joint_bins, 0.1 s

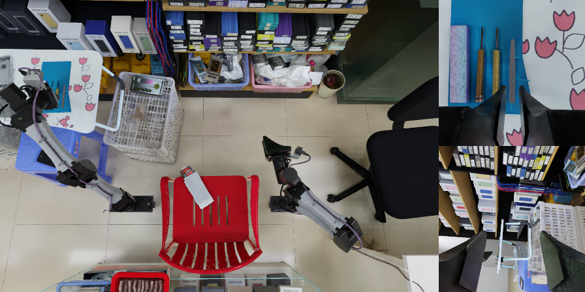R joints 43 42 16 26 32 82, 267 -234 669, 98 19 0, 2 -13 -99, 69. L joints 38 116 135 -62 26 24, 431 655 746, 79 6 -61, 5 -100 -4, 16. Camera -16 -5 1738, 23 -2 -97, 0 -100 2

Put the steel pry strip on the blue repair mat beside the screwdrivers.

128 128 128 128 128 128 204 131 123 126 124 130 130 55
